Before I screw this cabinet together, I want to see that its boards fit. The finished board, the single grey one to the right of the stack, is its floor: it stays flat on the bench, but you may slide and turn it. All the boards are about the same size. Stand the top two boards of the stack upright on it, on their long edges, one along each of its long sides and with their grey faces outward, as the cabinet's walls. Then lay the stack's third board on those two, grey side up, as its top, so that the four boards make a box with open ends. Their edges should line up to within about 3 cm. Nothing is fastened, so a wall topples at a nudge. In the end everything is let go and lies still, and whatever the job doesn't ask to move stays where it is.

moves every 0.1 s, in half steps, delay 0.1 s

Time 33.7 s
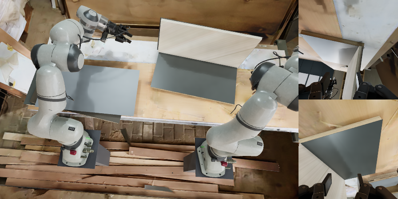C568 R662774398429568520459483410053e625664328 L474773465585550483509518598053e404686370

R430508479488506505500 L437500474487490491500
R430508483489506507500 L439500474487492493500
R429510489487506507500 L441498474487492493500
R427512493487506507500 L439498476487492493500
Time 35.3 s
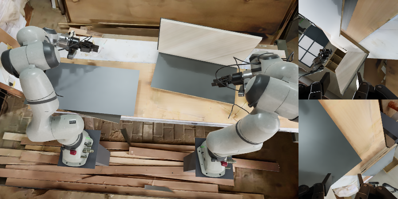C568 R603782390419557509453445431053e614655313 L420774445596526492492555583053e380680364

R427510493487508507500 L437502476487492493500
R427508493489506507500 L437504476487492493500
R427510493489506507500 L438502478487492493500
R429512495487508507500 L439502476487492493500
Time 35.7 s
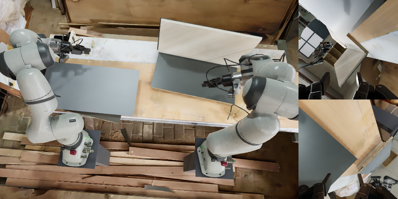C568 R589784388416553508454436439053e612655313 L407775440598521496490563577053e374681363

R427510493487506507500 L439502476487492493500
R429510495489506507500 L439502476487492493500
R429512495488506505500 L437502476487494491500
R429512493488508505500 L438500478487494493500
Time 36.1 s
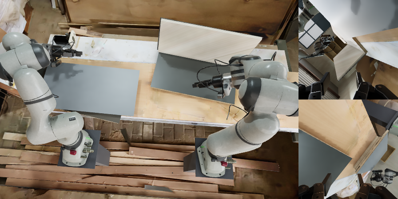C568 R574785387413550507455428447053e609655314 L394775435599516500488571570053e368683362

R427512493489506507500 L436502478487492493500
R427512493489506507500 L438502478485492493500
R429512495487506507500 L439502476485492493500
R429510495487508507500 L438502478487492493500
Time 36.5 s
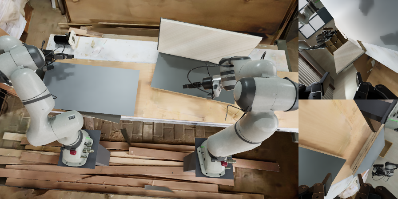C568 R559788386411546506457422455053e605656317 L380776430599512505488578561053e362686361

R429510493487508507500 L438500478487492493500
R431514493489506507500 L438500478487492493500
R429512493489506507500 L436504478487492493500
R429512495487508507500 L438502478487494493500
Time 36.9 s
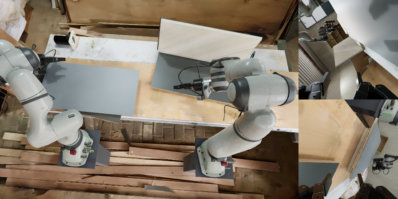C568 R543790384409541506460415466053e599657320 L365776425599507511488585551053e355690360

R429510495486506505500 L438502478487494493500
R429512495488506505500 L436502480487492493500
R429512497489506507500 L436502478487492493500
R429514493489508507500 L436500478487492491500
